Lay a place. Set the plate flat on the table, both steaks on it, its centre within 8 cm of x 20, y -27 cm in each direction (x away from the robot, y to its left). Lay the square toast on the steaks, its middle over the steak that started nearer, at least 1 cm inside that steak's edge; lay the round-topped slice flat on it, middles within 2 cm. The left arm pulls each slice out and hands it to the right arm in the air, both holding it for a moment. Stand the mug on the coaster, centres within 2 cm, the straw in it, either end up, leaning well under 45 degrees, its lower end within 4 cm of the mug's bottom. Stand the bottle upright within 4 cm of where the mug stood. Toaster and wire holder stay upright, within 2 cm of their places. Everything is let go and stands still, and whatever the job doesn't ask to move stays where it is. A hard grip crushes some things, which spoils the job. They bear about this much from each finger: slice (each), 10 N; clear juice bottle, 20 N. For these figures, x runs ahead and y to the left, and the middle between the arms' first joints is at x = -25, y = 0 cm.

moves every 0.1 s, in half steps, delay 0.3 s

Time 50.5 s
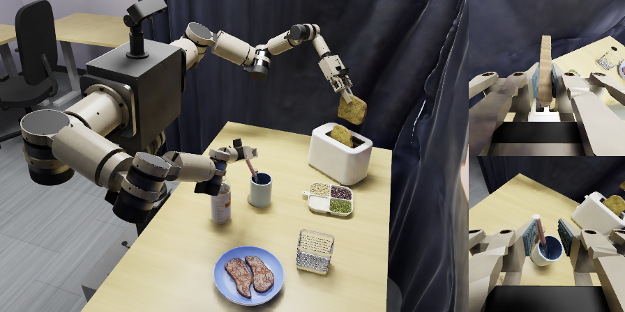C535 R512688525529555579594467489029e452622413 L609663573537561430421480441013e531647656

L328434295433520584500e481554407
L336412328439520589500e473550410
L361408372450520583500e472542423
L398422414463518567500e473530439
L442450453479510540500e482518464
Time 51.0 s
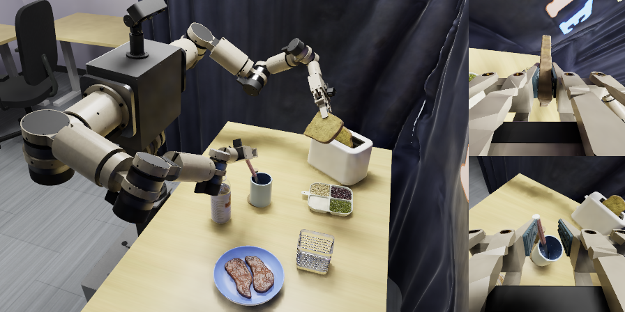C535 R512688525529555579594467489029e452622413 L567648518494517402459410487013e528658638

L479482484492504514500e493508488
L497498497
hold
hold
hold
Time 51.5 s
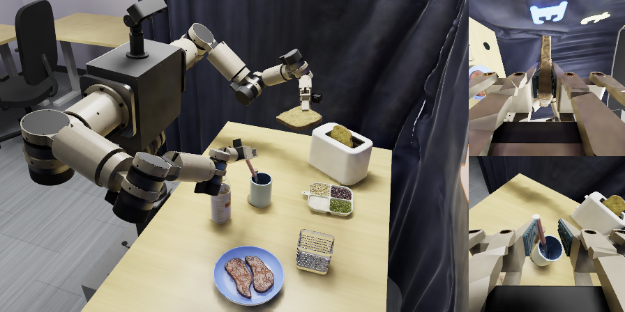C535 R512688525529555579594467489029e452622413 L553637507484495401490401506013e524664627

hold
R503502497499500496500e499502498
R513508484494502489500e498504494
R526514471487504481500e494504489
R538514458483506472500e492504484
R548508446480508465500e488504479
R554498438478508459500e487504477
